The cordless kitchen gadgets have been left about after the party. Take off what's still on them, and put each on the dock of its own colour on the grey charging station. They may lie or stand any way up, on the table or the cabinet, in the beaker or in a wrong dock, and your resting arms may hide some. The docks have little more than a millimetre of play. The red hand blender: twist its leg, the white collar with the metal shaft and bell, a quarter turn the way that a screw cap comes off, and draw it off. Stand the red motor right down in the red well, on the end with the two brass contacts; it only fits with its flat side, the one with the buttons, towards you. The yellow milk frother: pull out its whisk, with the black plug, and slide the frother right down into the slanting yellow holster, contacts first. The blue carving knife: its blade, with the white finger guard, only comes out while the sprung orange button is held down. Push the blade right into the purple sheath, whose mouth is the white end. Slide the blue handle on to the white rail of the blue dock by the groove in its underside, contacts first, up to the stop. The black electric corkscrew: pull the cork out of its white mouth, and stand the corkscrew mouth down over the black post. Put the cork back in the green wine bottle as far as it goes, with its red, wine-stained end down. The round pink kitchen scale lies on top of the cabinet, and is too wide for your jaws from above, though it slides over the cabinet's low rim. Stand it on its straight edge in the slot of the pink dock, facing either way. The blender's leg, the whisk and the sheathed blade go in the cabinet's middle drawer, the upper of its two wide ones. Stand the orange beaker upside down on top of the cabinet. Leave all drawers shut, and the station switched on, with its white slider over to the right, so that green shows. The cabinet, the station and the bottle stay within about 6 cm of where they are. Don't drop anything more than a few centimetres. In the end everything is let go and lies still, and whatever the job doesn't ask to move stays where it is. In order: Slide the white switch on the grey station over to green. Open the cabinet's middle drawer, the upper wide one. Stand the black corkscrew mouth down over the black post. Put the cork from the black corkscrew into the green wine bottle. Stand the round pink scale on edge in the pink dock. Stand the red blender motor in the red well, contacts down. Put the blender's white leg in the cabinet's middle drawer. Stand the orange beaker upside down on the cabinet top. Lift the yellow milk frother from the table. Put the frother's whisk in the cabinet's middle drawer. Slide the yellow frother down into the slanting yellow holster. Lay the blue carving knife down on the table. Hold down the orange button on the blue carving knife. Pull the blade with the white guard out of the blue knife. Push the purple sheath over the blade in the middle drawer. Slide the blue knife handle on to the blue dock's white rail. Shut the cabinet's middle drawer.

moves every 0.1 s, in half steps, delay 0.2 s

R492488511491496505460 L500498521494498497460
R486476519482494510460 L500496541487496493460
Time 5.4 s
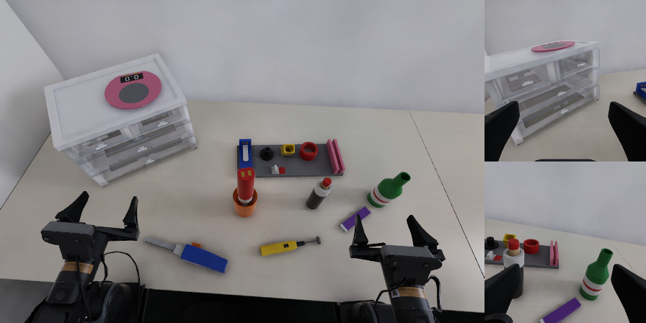C557 R582625295511515598598482492099 L430621304502511599599516496099

R479466532475492514460 L497494565487496489460
R477466540475492516460 L494488581491494487479
R476472543475494516460 L492490584494494485492
R472478549474494514465 L486502583494488485500
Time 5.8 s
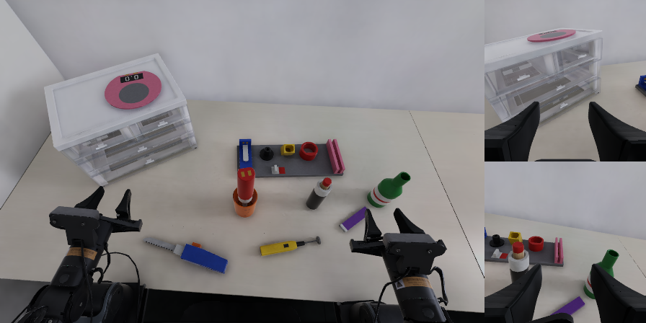C557 R580621300506527596599486498036 L430624312501522598599514496046

R470484553474494514481 L481514581491484484500
R467486557471496514500 L475524582491480487500
R477492538482498508500 L482512558495484491500
R475498541481498506500 L491520553496482493500
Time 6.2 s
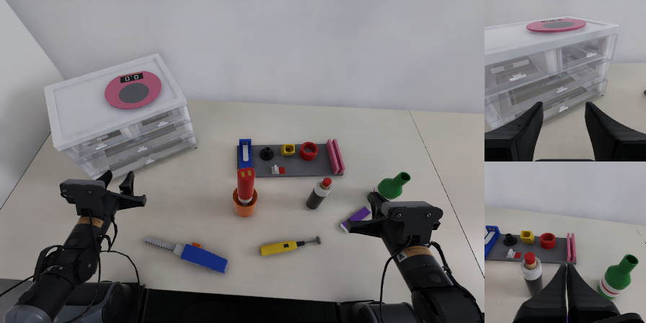C557 R575618308499541591600495503000 L428628325496530595600506502046

R467506552478498505500 L498534558493480492500
R461506565473498506500 L496546566492474493500
R455512568473498506500 L498544563492470493500
R453520567472498504500 L506542556493470495500
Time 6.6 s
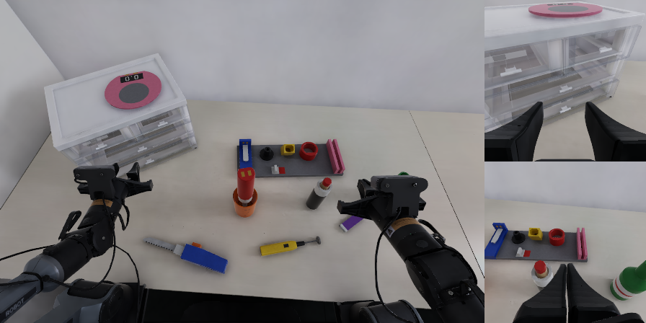C557 R570618316496553585600500505000 L427635334489537592599502511046

R450528566472496504500 L510540552494470497500
R467518543480498502500 L505526534496478497500
R465526540482500501500 L505518525497484499500
R458530544482500501500 L507516521498486501500
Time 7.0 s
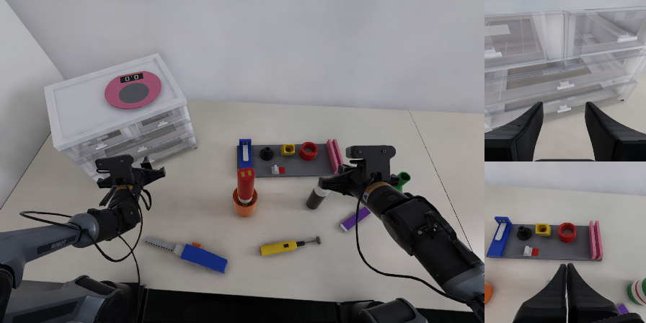C557 R563623327494565575600503506000 L429643342477543587597500526046

R449540553478500501500 L510518522498486501500
R467526539484500500500 L504512516500490500500
R466530534486500499500 L500504509500494500500
R459540537484500500500 L501498506
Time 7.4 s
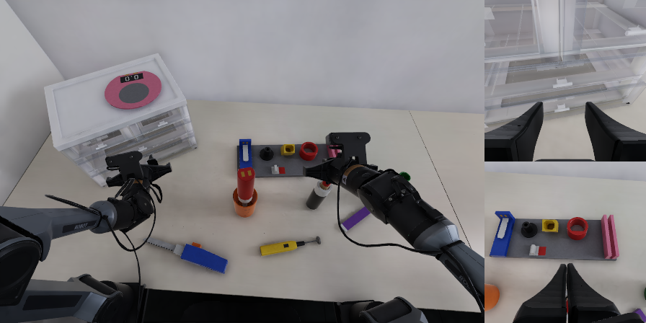C557 R556629334493573568600503506000 L430646344472545585595500532046

R448550542479500500500 L501498506
R445554542480500497500 L501498506
R446556539481502499500 L502498504
R445558537481502499500 L502498504
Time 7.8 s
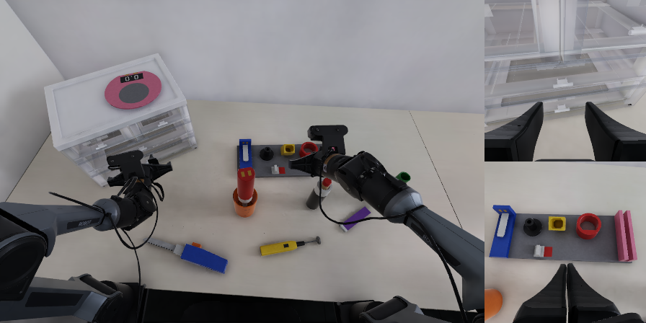C557 R549636340494580560600503506000 L430646345471545585595500532046

R448560533483502498500
R447562532484502495500
R447564529485502497500
R465542519489502497500
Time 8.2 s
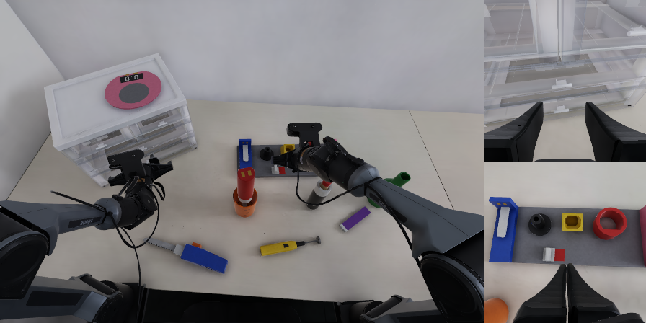C557 R540647346495585552600503505000 L430646345471544585595500532046

R470536516491502496500
R471534514494502497500
R471536514494502497500
R475534512494500497500
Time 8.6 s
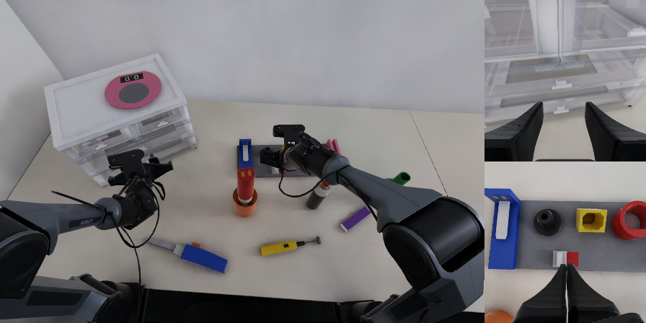C557 R534654349496588547600502504000 L430646345471544585595500532046

R479528512495500496500
R486516508
R489514504
R491512505498500496500
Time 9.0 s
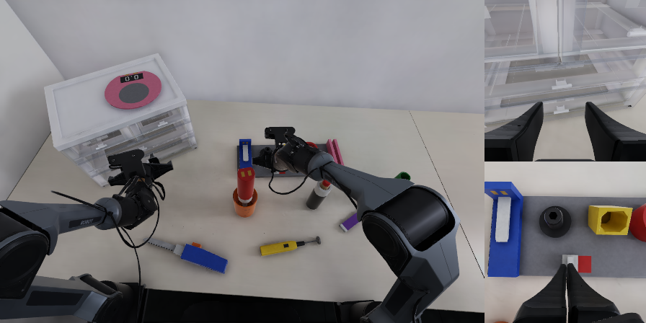C557 R530660351497590544600501504000 L430646345471544585595500532046

R491512505
R489512506498500496500
R490512503
R491512505498500496500
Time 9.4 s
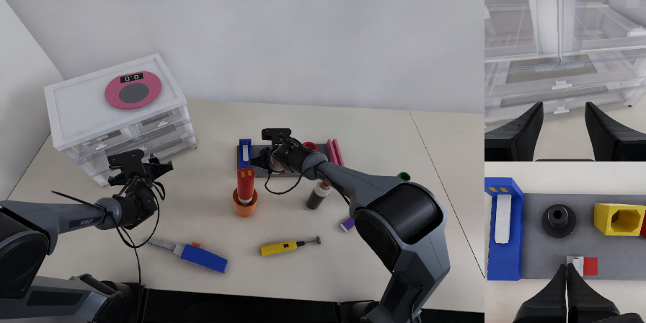C557 R528662351498590543600501503000 L430646345471544585595500532046

R495508503
R497502504
hold
hold
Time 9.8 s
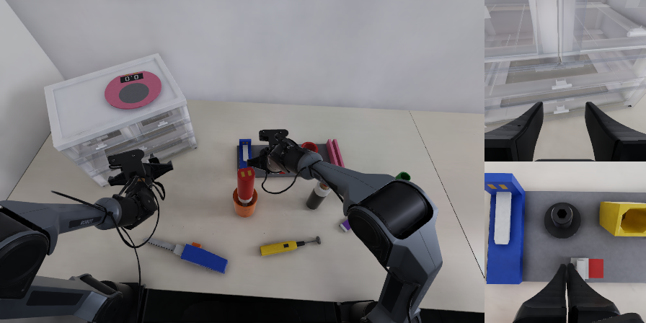C557 R527664352498591542600500503000 L430646345471544585595500532046

hold
hold
R500518500 L492506514
R499536498 L482512526
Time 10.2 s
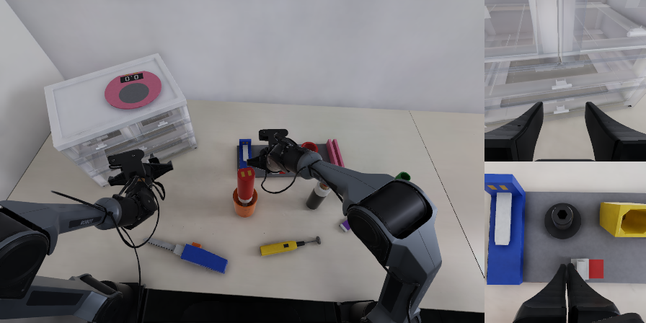C557 R527664352499591542600500503000 L430646345471544585595500532046

R509538500500502500500 L478514535500502500500
R519534501 L480516538
R526518502 L487516535
R529508502 L491516530
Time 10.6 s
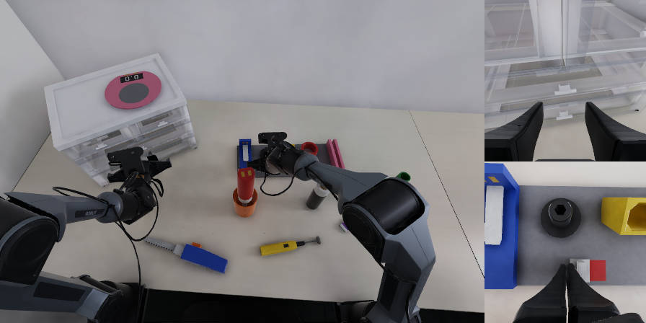C557 R528669351500591542600499503000 L427647350470543585595502532046

R531502503 L493514524
R535500501 L495514523
R537500500 L497512515499502498460
R537500500 L499508507499502498460
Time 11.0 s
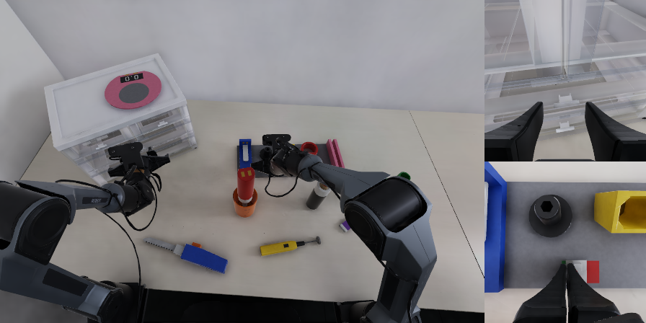C557 R532670352500591542600499502000 L426649355471543585595502532046

R525500500 L500502504499502498470
R515498498 L496502502499502498473
R512500498 L496502502499502498473
R512500498 L496502502499500498473
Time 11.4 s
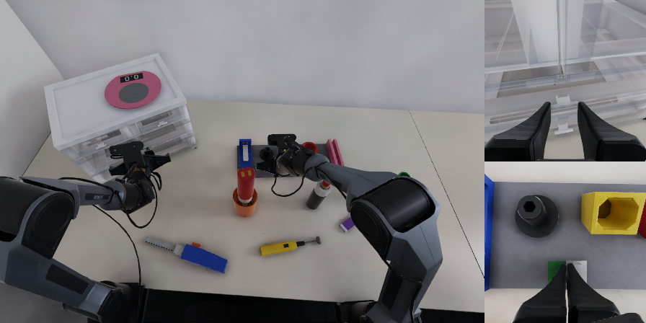C557 R534670352499591542600499503000 L426650355471544585595502531029

R503488496
R493478495
R491468496
R487464498
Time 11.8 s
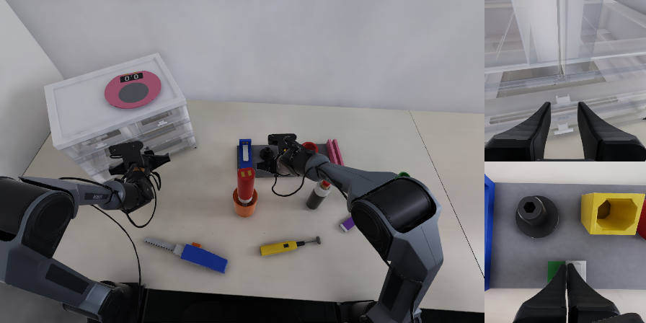C557 R535669352500591542600499503000 L426650356472544585595502531029

R487462498
R486466499
R488476500
R490478499
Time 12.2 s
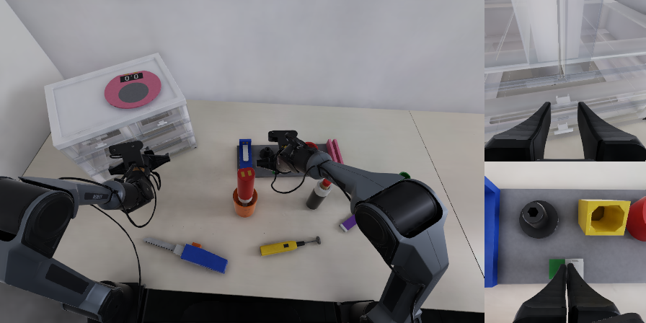C557 R534664352501591542600498502000 L426650356472544585595502531029

R490478499
R490474499
R488472500
R490478499
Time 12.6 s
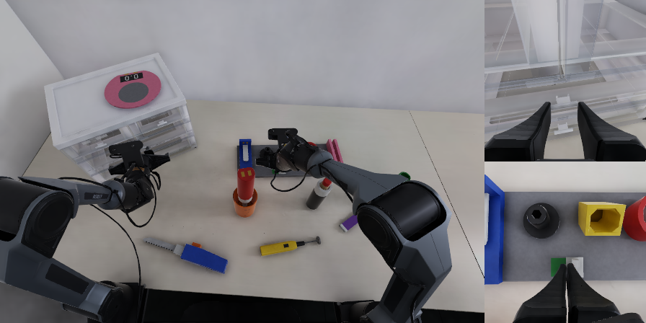C557 R534662352501591542600498502000 L426650356472544585595502531029

R491484500
R491488500
R491490500
R491490500
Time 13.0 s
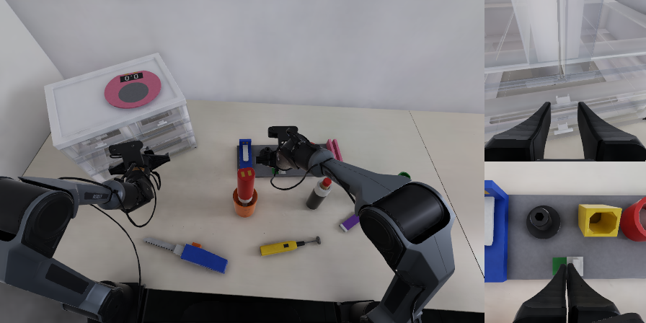C557 R534661352501591542600499502000 L426650356472544585595502531029

R493492499
R493492499
R496494500
R497496499
hold
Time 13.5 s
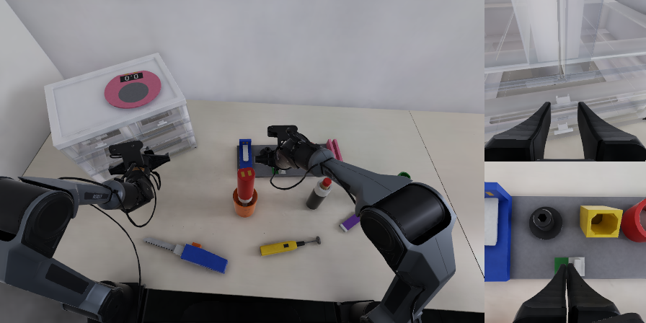C557 R533660352500591542600499502000 L426650356472544585595502531029

hold
L511502483
L522500465
L530502442
L539502426
